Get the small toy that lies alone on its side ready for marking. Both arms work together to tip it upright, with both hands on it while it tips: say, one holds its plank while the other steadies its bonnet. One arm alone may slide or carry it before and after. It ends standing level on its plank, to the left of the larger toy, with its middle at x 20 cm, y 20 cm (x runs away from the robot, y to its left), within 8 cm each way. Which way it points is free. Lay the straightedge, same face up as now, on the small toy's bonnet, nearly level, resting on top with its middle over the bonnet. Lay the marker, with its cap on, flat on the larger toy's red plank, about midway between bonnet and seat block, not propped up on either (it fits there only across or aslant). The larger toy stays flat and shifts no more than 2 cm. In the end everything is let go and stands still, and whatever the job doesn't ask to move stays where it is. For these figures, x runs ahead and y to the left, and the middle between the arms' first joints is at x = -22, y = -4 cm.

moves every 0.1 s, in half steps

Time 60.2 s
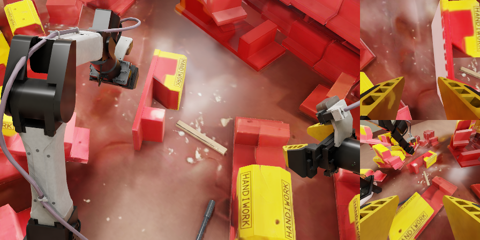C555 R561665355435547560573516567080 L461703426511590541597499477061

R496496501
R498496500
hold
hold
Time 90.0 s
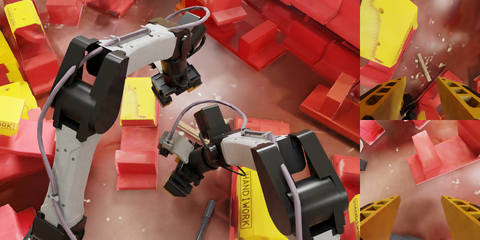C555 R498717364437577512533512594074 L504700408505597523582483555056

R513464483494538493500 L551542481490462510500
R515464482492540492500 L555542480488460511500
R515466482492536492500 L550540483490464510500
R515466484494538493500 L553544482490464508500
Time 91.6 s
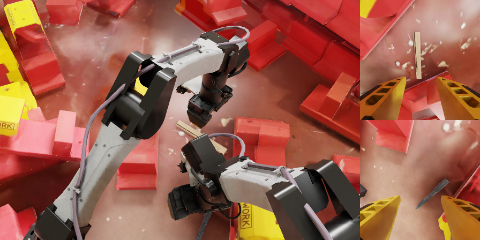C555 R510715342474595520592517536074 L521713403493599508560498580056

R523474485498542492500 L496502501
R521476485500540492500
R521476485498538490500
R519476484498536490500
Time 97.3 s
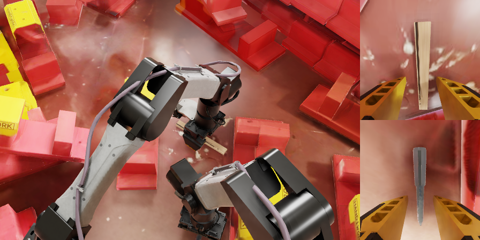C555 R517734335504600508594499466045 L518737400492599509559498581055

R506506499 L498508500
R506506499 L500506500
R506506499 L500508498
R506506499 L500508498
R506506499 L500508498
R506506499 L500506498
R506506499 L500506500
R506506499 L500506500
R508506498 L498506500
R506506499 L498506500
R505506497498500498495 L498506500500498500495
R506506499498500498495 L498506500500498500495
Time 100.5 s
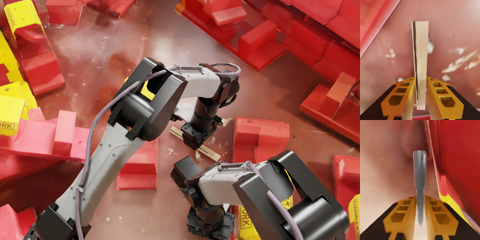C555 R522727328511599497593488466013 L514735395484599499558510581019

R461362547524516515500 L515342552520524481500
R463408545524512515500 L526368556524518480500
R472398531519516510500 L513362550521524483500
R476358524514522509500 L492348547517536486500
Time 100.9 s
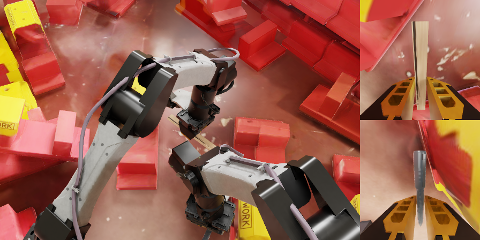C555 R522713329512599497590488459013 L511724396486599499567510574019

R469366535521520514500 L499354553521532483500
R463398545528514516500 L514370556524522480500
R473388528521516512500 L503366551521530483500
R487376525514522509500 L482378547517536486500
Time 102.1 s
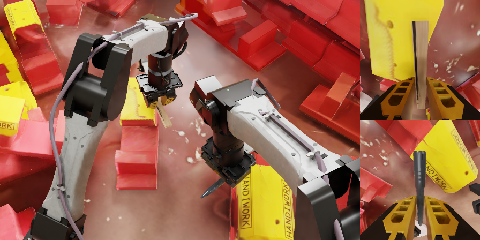C555 R529685346510600500565493425013 L487709410495600501593504537019

R536468564511538504500 L449422550520544489500
R537464568513540503500 L448422552520548489500
R532464563513536503500 L457422548521542491500
R538466563513540503500 L469422546521544491500
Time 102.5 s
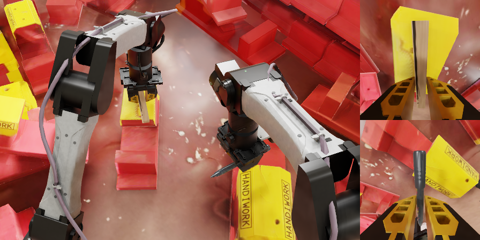C555 R537685354510599498551493414013 L476709414497600500598503520019

R541464567513542503500 L482422541523548491500
R536464562513538503500 L494422538523542491500
R538472563513540501500 L501422534523530491500
R539478567513542501500 L507422531523520493500
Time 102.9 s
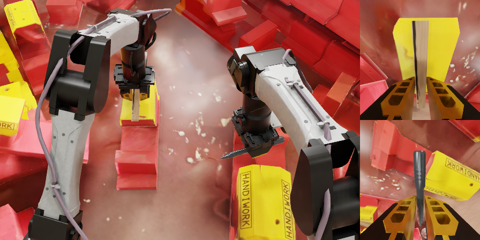C555 R544686363510599496533493406013 L474709415499600500600501504019

R533478558515536501500 L511422530523512493500
R534494554513538501500 L511422530523508493500
R532506552512538499500 L511422530523506493500
R530512553512538499500 L510426528521504493500
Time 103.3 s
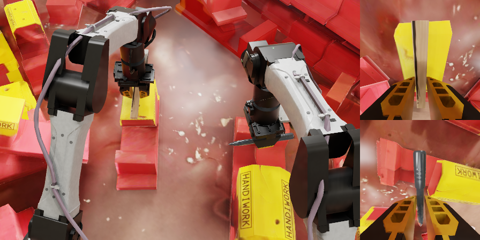C555 R551691370510599494516493402013 L474706416501600503600499501019

R526516545512534499500 L508438525519502494500
R520506543515528501500 L506460519514502497500
R513496540515524501500 L502482510
R510490537515520501500
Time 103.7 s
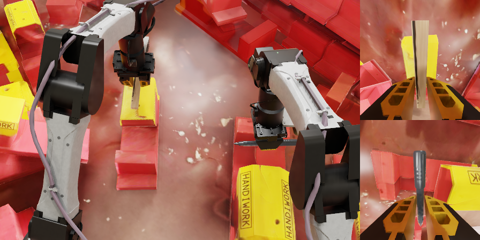C555 R555699373510599491503491400013 L475700419503599510600497499019

R507488533515518501500
R505484532515516501500
R504480530515514501500
R502480530515512501500
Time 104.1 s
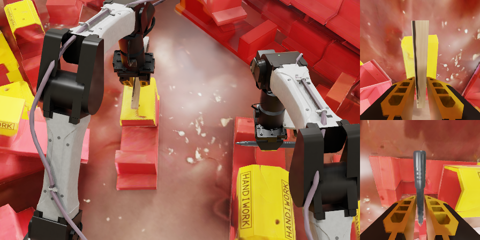C555 R556702374510599491498491400013 L475700419503599510600497499019

R502478530515512501500
R503480532515512501500
R502476530515510501500
R500472527515508501500
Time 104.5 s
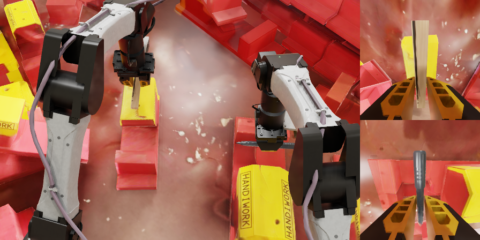C555 R557704375510599491495491401013 L475700419503599510600497499019

R497466525515506501500
R497464525515506501500
R497466523515506501500
R497466525515504501500
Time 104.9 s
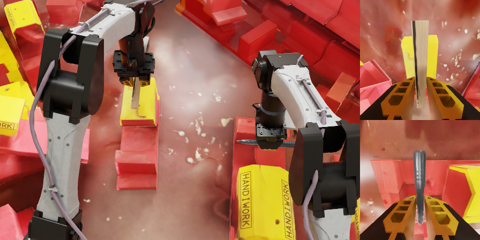C555 R557704376510599492493493400013 L475700419503599510600497499019

R498468517510504500500
R499472513508502500500
R498480509506502501500
R498486502
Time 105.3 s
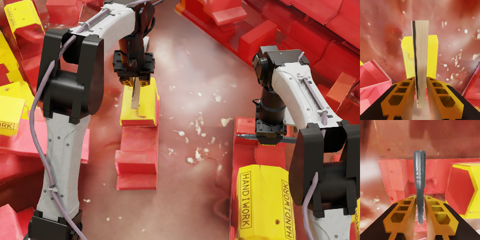C555 R557702378509599495492496400013 L475700419503599510600497499019

R498486502
R500486502
R498486502
R498488502
R498488502
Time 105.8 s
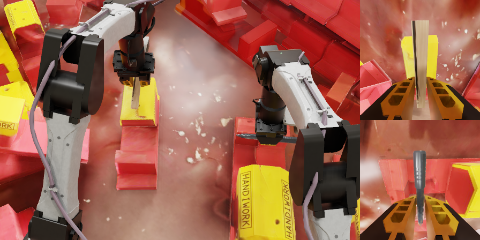C555 R557701379509599496492497400013 L475700419503599510600497499019

R500490502
R500494500
hold
hold
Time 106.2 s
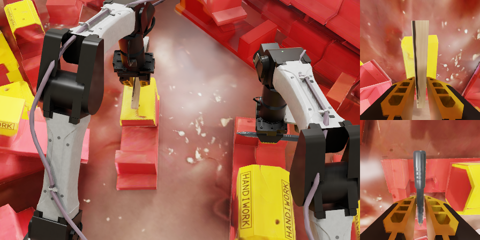C555 R557700379509600497492498400013 L475700419503599510600497499019

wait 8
R498528492494500499500 L500524500
R499552486490500500500 L500550498
R498576480486500501500 L498560490
R498592474482500502500 L492564475486498503500
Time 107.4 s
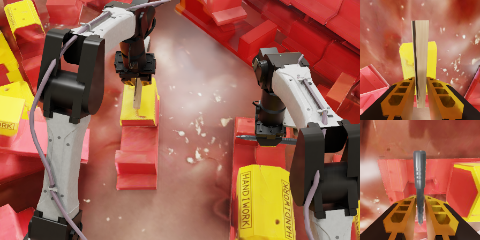C555 R557704378509599496492497400013 L476703422504599515600496499019

R496602472478500503500 L493560477488498503500
R495610468474500504500 L495558477490500502500
R496598470476500503500 L494548475488500503500
R496592472480500502500 L492540475488500503500
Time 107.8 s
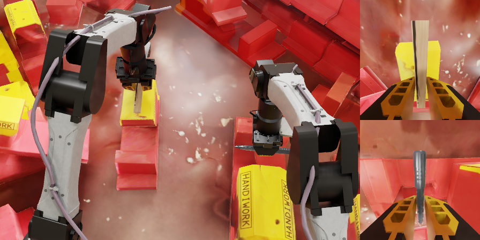C555 R556712377509599491492492401013 L476707422504599514600496499019

R497584478486500501500 L493532479488498503500
R497576478486500501500 L493528479490500502500
R498578474484500501500 L493528479490500502500
R499578476484500501500 L493526479490500502500
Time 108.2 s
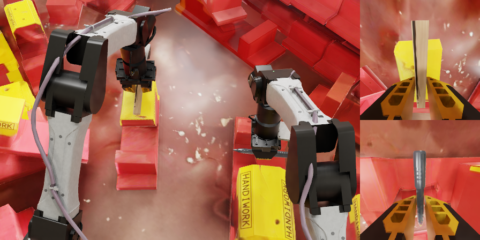C555 R556716377509599491492492401013 L475708421504599513600496499019

R499576476484500501500 L496522482492500502500
R498570474484500501500 L497516488494500501500
R497568476486500501500 L499508494
R497566476486500501500 L499504496
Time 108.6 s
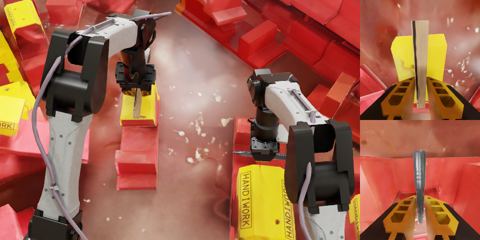C555 R556720377509599491492492401013 L475710420503599511600497499019

R498570474486500501500 L499504496
R498572474486500501500 L499504496
R498570472484500501500 L499504496
R498562472484500501500 L499504496
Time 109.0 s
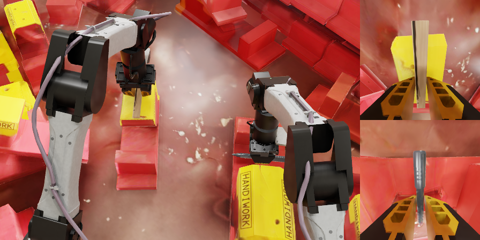C555 R556722377509599491491491401013 L475710420503599511600497499019

R498556474486500501500 L499504496
R499552476486500501500 L499504496
R499550476486500501500 L499504496
R499550478488500501500
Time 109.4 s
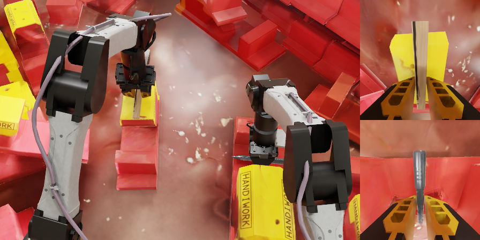C555 R556725376509599488491489401013 L475711419503599510600497499019

R498542482490500502500
R499524486492500502500
R499510494
hold
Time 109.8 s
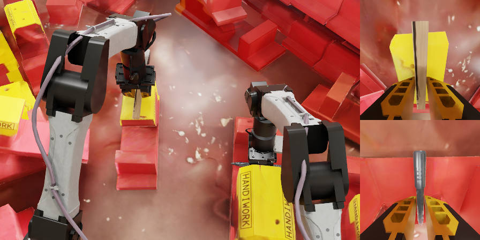C555 R556729374508599485491486401013 L475711419503599510600497499019

hold
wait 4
R498498502500500500528 L500494502500500500540
R499494504500500500528 L501490504500500500540
R499496506502500500514 L503492505500500500522
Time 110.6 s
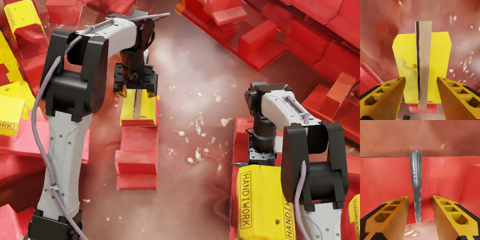C555 R556728373508598483491483402039 L474711419502600510600498500058

R502498510 L506490507
R503482512 L506478511
R501466516 L507464515
R503444522506500499500 L507438515506500499500
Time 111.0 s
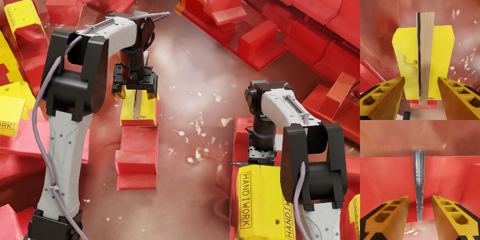C555 R556727374508598483491483402039 L473710417501600506600499500060

R504426520508500498500 L508414517509500496500
R505404521512500499500 L506392509513500495500
R505380521516500499500 L505370505517500494500
R504350530524500497500 L505348505520500496500
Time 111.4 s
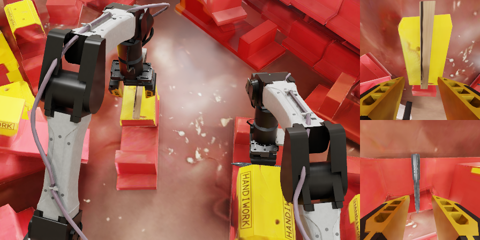C555 R556720373508598480491481402039 L473702413500600500600500500060

R506328536530500498500 L506334509523500495500
R506354536530500498500 L508372517525500492500
R506382529526500496500 L506412519523500495500
R508408517518500496500 L505442515518500496500
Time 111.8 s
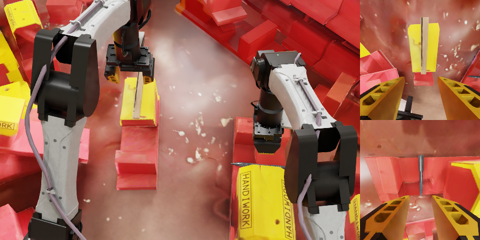C555 R556705377507599488492489401039 L473690413501600504600499500060

R509418512515500495500 L505450515516500497500
R507420515518500496500 L505450515516500497500
R507424513517500494500 L505450515516500497500
R508424510515498495500 L505452513514500497500
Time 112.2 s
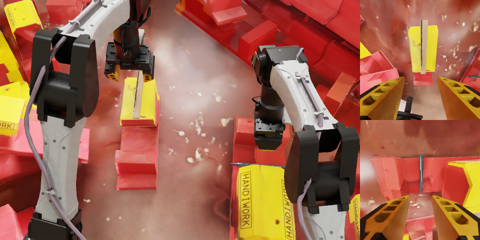C555 R556701377507599489492490401039 L473687414502600507600498500060

R509420512517500494500 L504462509512500497500
R509422514518500496500 L503480503
R508424510517500494500
R508430510515500495500 L502506498
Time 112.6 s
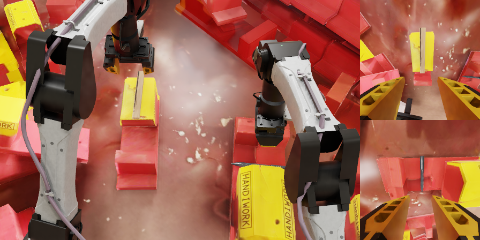C555 R556698378508599491492491401039 L473683415503599511600497500060

R508436508515500495500 L502506500
R508440510515500495500 L502506500
R508446508513500495500 L502506500
R508446508513500495500 L502506500
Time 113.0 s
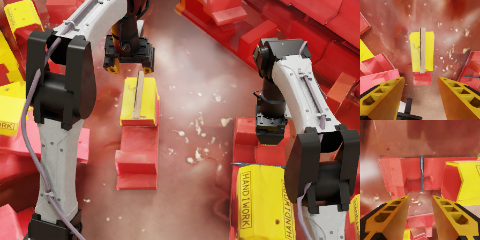C555 R556697378508599491492492401039 L473683415503599511600497500060

R508446508513500495500 L502506500
R507450505512500497500 L500506500
R505458505510500498500 L500506500
R502476502 L500506500
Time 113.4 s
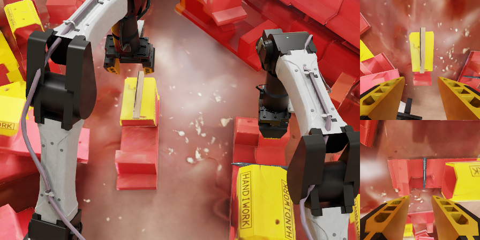C555 R557690379509600497492498400039 L473683415503599511600497500060

L500506500
R500508498 L500506500
R500508498 L500506500
R500508498 L500504500
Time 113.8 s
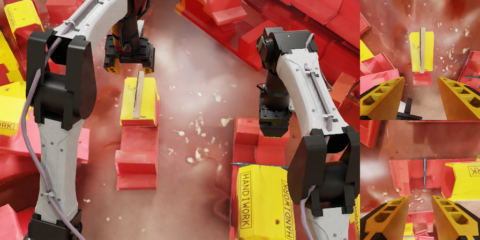C555 R557689379510600498492499400039 L473683415503599511600497500060

R500508500 L500504500
R500508500 L500504500
R498508500 L500504500
R498508500 L500506500
R500506500 L500504500
R500508498
R500508498
R500508498
R500508498
R500508498
R500508498
R500508498
R500508498
R500508498
R500508498
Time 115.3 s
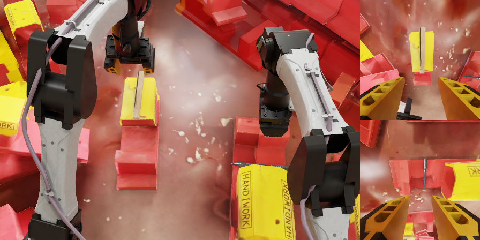C555 R557689379510600498492499400039 L473683415503599511600497500060

R500508498
R500506498
hold
hold
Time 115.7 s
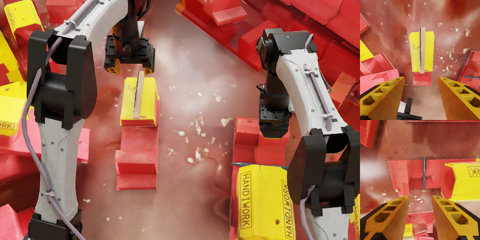C555 R557690379510599497492498400039 L473683415503599511600497500060

done
